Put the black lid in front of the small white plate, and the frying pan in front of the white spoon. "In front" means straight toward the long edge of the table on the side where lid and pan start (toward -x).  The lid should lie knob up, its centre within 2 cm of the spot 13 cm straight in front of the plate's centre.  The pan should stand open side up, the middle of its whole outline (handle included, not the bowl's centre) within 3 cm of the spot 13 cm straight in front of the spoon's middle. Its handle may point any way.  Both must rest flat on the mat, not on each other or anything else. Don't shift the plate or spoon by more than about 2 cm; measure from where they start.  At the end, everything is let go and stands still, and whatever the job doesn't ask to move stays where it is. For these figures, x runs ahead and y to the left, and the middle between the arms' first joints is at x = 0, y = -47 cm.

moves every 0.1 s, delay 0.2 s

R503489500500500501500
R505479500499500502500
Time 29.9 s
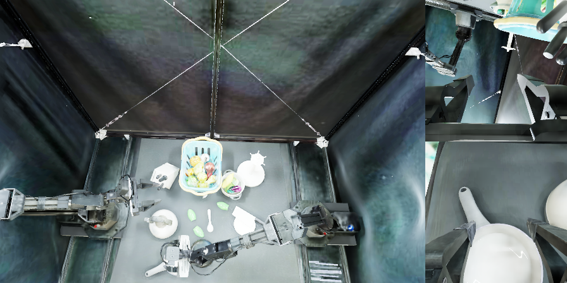C563 R462793265419559499500502600062 L458752321597510521478519596062

R516473501503500499500
R524467499507501496500
R531472497508501492500
R535480495507500488500
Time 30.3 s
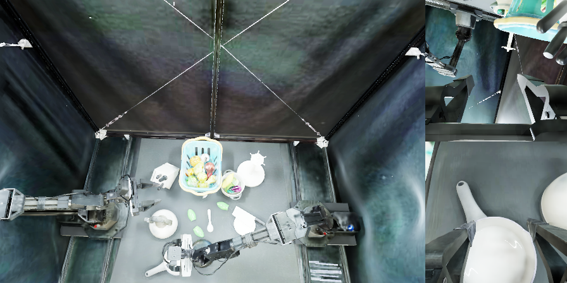C563 R466792266421562501500498600062 L458752321597510521478519596062

R535485496505499485500
R535488499504499484500
R534489499502497484500
R533490497500495483500
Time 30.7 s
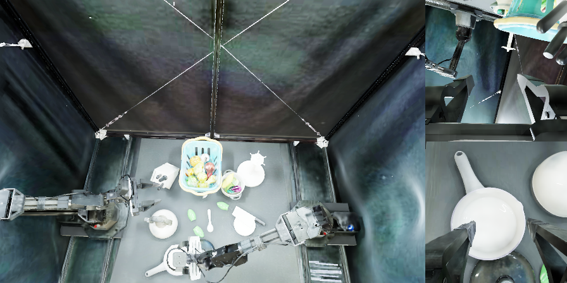C563 R478789266434574508497487599062 L458752321597510521478519596062

R530494497498494483500
R527495498496494483500
R520496499495495485500
R515495501494496487500
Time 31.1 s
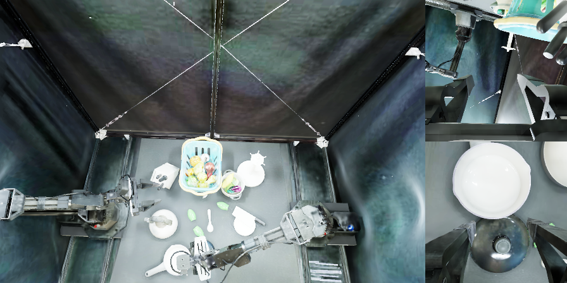C563 R491791265453588505485486598062 L458752321597510521478519596062

R506493502495498493500
R503496502495498495500
R502499501495497494500
R500498502496498496500
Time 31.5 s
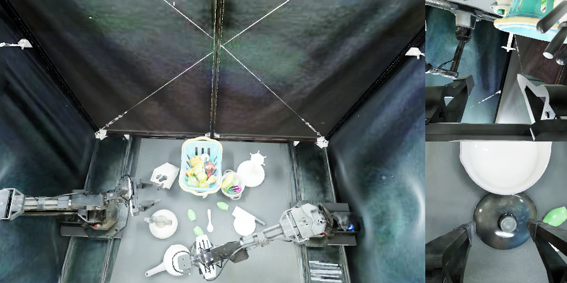C563 R498793264469595499476494597062 L458752321597510521478519596062

R499501502497500497500
R498503502
R499504502498500499500
R500504502
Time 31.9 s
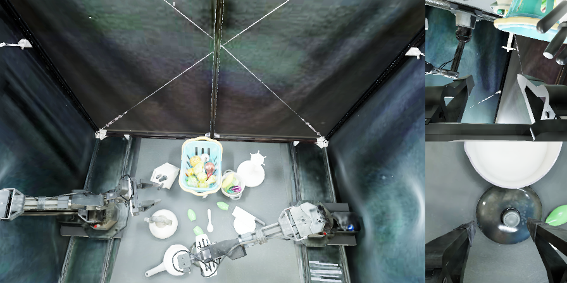C563 R500794264475597494473499596062 L458752321597510521478519596062

R501506503
R502508504
R500506504
R499503503
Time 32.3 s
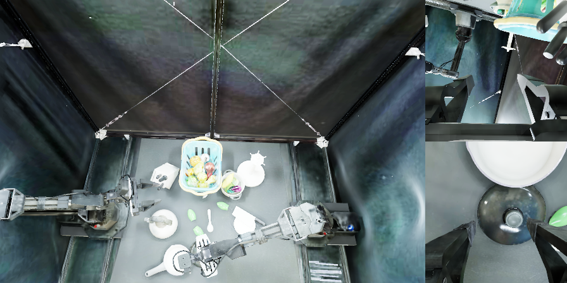C563 R501795263475597493472500596062 L458752321597510521478519596062

R498501502
R498501503
R498501503
R498501503
R498501503
R499500503
R499500502
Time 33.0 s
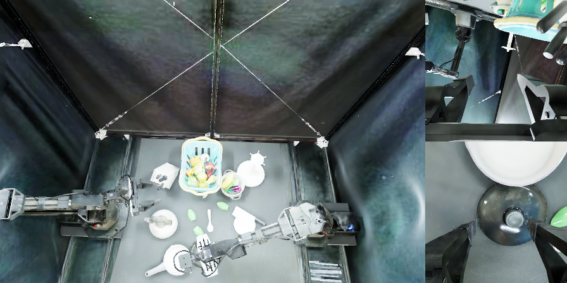C563 R501796264475597493473500596062 L458752321597510521478519596062

hold
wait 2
R500499504
R500497507500501500500
R500497507
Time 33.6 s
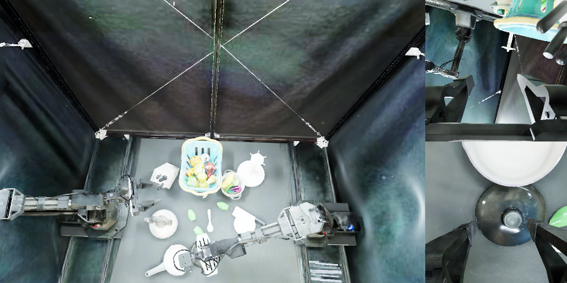C563 R501796264475597493473500596062 L458752321597510521478519596062

R501497507500502500500
R501496507
R500495508500502500500
R499494506
